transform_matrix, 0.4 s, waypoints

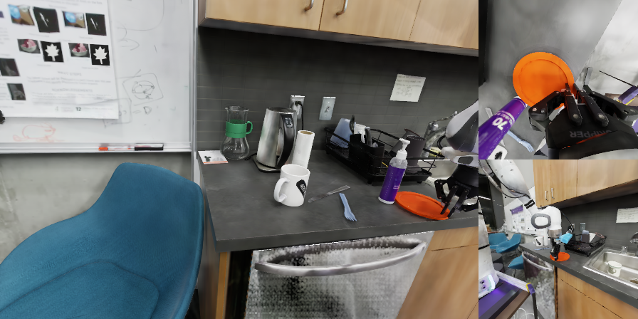R 273 -344 21, 9 0 -100, -100 -2 -9, 14. Camera 105 572 410, 75 -54 -38, -55 -83 8
matrix: 0.022 -0.995 0.094 0.273 -1.000 -0.022 0.000 -0.344 0.002 -0.094 -0.996 0.021; gripper: 0.014

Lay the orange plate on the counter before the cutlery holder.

matrix: 0.012 -0.996 0.094 0.283 -1.000 -0.012 0.000 -0.333 0.002 -0.094 -0.996 0.021; gripper: 0.000
